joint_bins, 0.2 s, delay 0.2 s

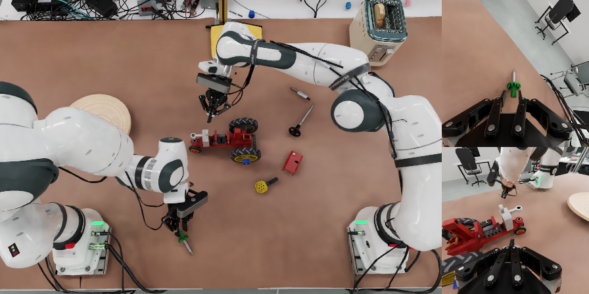R joints 25 66 30 -57 16 98 -117, 391 67 97, -68 30 -67, 40 92 0, 0. L joints -59 17 -11 -149 -55 132 111, -15 169 30, -71 -1 -70, -54 65 53, 34. Camera -84 15 1045, 36 1 -93, -1 -100 -1

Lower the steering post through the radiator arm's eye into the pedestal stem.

128 128 128 128 128 128 128 0 128 128 128 128 128 128 128 97
